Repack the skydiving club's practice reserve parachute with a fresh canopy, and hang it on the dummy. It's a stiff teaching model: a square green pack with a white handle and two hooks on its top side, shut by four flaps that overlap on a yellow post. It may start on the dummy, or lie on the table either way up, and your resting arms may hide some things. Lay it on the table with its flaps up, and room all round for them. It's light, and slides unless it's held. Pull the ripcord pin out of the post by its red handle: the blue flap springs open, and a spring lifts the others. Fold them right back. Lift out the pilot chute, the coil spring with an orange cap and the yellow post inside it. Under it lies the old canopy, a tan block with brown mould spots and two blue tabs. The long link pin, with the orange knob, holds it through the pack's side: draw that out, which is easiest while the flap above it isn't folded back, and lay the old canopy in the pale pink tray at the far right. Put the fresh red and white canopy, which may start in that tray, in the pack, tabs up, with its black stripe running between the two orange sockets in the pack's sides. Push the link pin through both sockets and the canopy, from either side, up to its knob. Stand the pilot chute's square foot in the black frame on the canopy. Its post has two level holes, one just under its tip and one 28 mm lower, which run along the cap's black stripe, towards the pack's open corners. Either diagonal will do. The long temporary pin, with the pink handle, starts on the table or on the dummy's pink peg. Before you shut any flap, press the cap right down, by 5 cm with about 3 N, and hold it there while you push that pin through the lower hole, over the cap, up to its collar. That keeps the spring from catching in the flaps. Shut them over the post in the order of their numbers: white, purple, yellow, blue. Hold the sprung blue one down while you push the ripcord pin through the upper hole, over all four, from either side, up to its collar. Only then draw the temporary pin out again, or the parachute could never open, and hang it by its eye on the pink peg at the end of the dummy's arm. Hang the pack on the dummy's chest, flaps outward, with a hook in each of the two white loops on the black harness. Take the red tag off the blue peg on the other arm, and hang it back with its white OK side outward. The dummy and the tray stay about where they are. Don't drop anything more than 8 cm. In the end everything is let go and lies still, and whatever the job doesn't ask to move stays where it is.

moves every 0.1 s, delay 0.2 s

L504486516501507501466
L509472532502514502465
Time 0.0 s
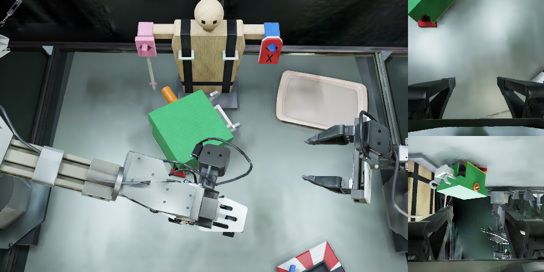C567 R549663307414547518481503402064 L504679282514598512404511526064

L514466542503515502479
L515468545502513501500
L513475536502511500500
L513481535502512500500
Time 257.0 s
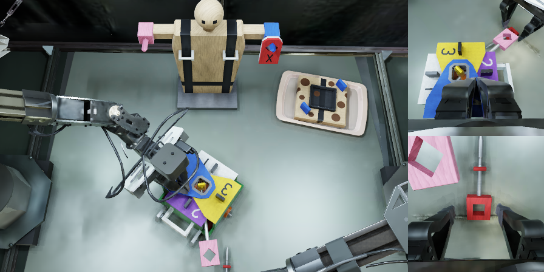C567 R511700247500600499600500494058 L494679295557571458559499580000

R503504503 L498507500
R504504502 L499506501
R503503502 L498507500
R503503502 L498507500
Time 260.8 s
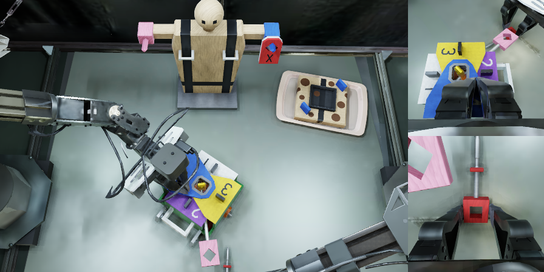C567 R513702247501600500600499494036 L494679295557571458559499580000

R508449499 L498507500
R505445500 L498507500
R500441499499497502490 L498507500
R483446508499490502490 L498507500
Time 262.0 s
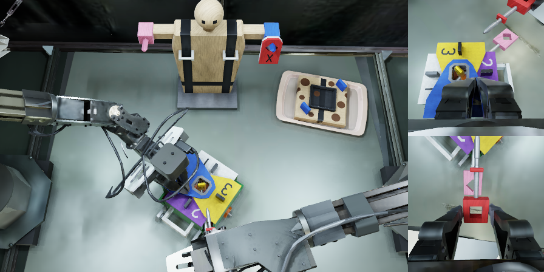C567 R506669262501600500599499516036 L494679295557571458559499580000

R498507512 L498507500
R499507509 L498507501
R498506510 L498507500
R498504510 L498507500
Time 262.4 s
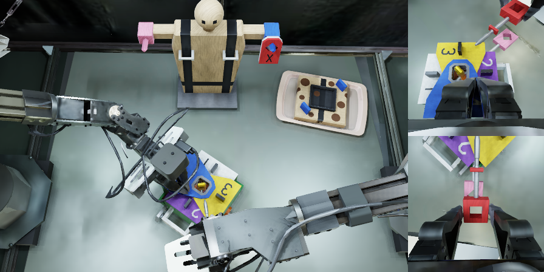C567 R506671266501600500599499516036 L494679295557571458559499580000

R498503510 L498507500
R499503509 L498507500
R499503509 L498507501
R498501507 L498507500
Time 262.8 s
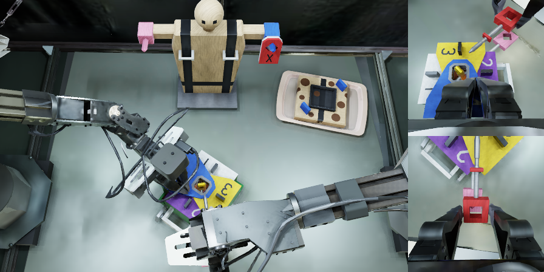C567 R505673269502600500599498516036 L494679295557571458559499580000

R498498504 L498507500
R499497502 L498507500
R498497501 L498507501
R498497501 L498507500
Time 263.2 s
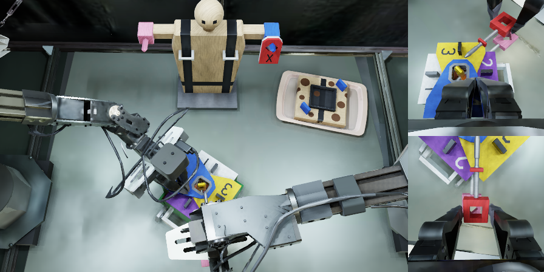C567 R506675271502600500599498516036 L494679295557571458559499580000

R498496501 L498507500
R498496501 L498507500
R498496501 L498507500
R498496501 L498507500
R498496501 L498507500
R498496501 L498507500
R498496501 L498507500
R498496501 L498507501
R498498501 L498507500
R499498500 L498507501
R499498499 L498507500
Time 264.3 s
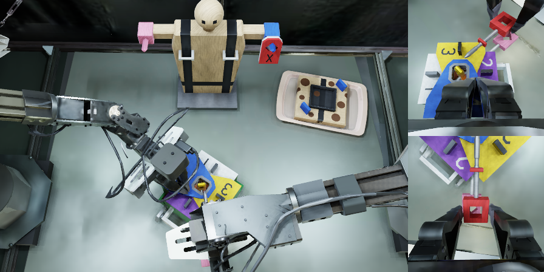C567 R505674271501600500599498517036 L494679295557571458559499580000

R499498500 L498507500
R498498499 L498507500
R499498500 L498507500
R499498499 L499506501
L498507500
L498507501
L498507501
L498507500
R499503501 L498507500
R499505502499499501490 L498507500
R500507502 L498507501
R501510502 L498507500
R501511502 L498507501
R502510501 L498507501
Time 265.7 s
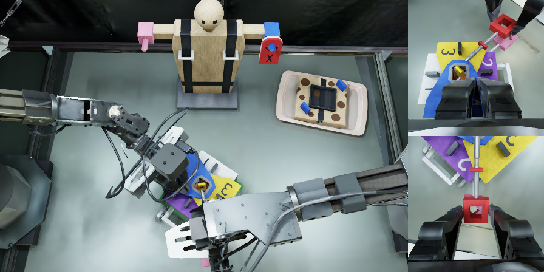C567 R505675271500600500598500518036 L494679295557571458559499580000

R502509501 L498507500
R502507500 L498507500
R502506500 L498507500
R502506500 L498507500
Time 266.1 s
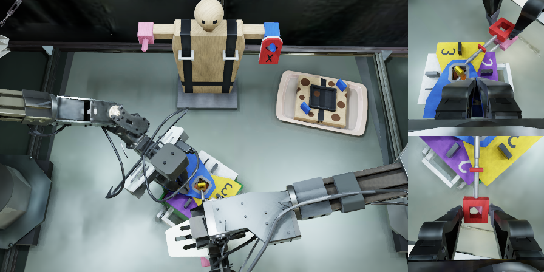C567 R504676272499600500598501518036 L494679295557571458559499580000

R502506500 L498507500
R502506500 L498507501
R502506500 L499506501
R502506500 L498507500
R502506500 L498507500
R502506500 L498507501
R502506500 L498507500
R502506500 L498507501
R502506500 L498507500
R502505500 L498507500
R501504500 L498507500
R501502500 L498507500
L498507500
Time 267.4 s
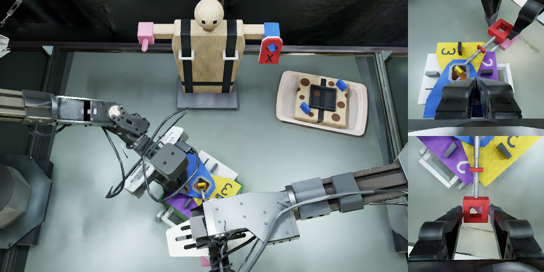C567 R505677272500600499598500518036 L494679295557571458559499580000

L498507500
L498507500
L498507500
L498507500
L498507500
L498507501
L498507501
L498507501
L498507500
L498507500
L498507501
L498507501
L498507500
L498507501
L498507500
L498507501
L498507500
L498507501
L498507500
L498507501
L498507501
L498507500
L498507501
L498507500
L498507500
L498507501
L498507500
L498507500
L498507500
L498507500
L498507500
L498507501
L498507501
L498507500
L498507501
L498507500
L498507500
L498507501
L498507500
L498507500
L498507500
L498507500
L498507500
L498507500
L498507500
L498507501
R499501500 L498507500
R498501500 L498507500
R499502500 L498507501
R498502499 L498507501
R498502500 L498507500
R498501499 L498507500
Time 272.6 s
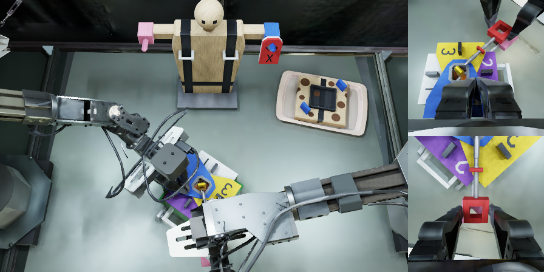C567 R505678272501600499598499518035 L494679295557571458559499580000

R498500499 L498507500
R498500499 L498507500
L498507501
L498507500
R498500501 L498507501
L498507500
L498507501
R498499500 L498507501
R498499500 L498507500
L498507500
R498499503 L498507500
R498498506 L498507501
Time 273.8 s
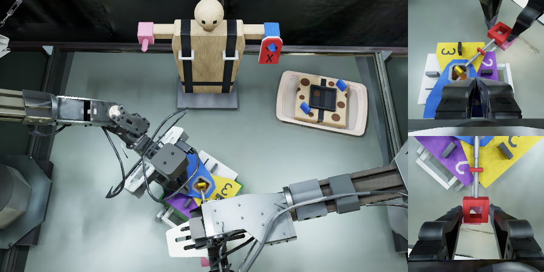C567 R505679272501600500598499518035 L494679295557571458559499580000

R499499506 L498507501
R499499507 L498507500
R498499508 L498507501
R499499507 L498507500
R498499508 L498507500
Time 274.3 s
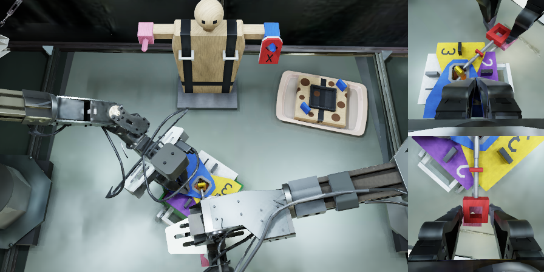C567 R504679273501600499598500518035 L494679295557571458559499580000

R498500508 L498507500
R499500507 L498507500
R498499507 L498507500
R498499508 L498507500
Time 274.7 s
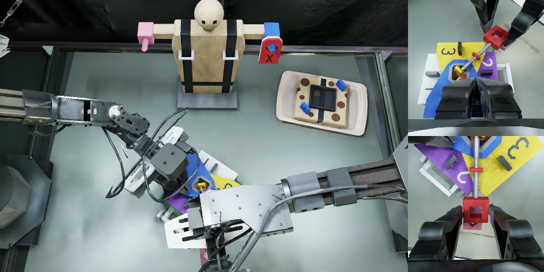C567 R504679275500600499598500518035 L494679295557571458559499580000

R499499507 L498507500
R499499508 L498507501
R498499509 L498507500
R498499510 L498507501
